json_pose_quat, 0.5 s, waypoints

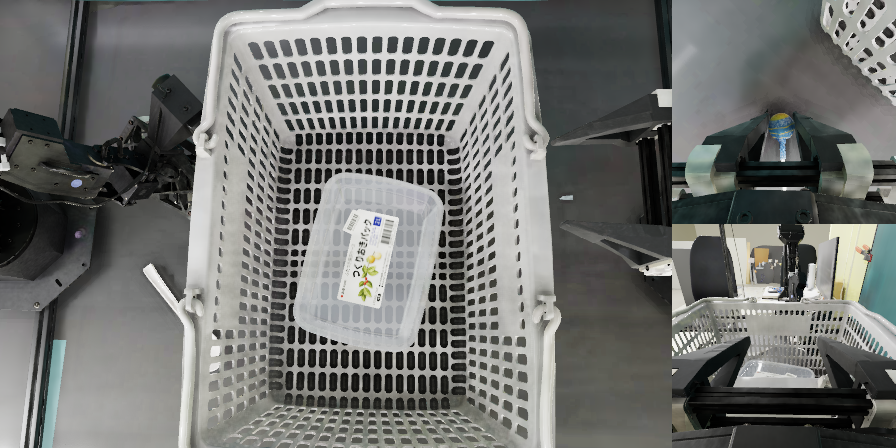R -4 -187 312, -1 100 9, 100 1 2, 66. L 108 212 21, 35 -37 -86, -70 -71 1, 24. Camera -163 -14 793, 24 6 -97, 3 -100 -5
{"right": {"position": [-0.004, -0.187, 0.312], "rotation": [0.520, -0.470, -0.483, -0.526], "gripper": 0.066}, "left": {"position": [0.108, 0.212, 0.021], "rotation": [0.107, 0.893, -0.365, 0.242], "gripper": 0.024}}

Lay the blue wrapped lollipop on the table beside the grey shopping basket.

{"right": {"rotation": [0.520, -0.469, -0.483, -0.525]}, "left": {"position": [0.108, 0.219, 0.015], "rotation": [0.095, 0.892, -0.373, 0.238], "gripper": 0.050}}
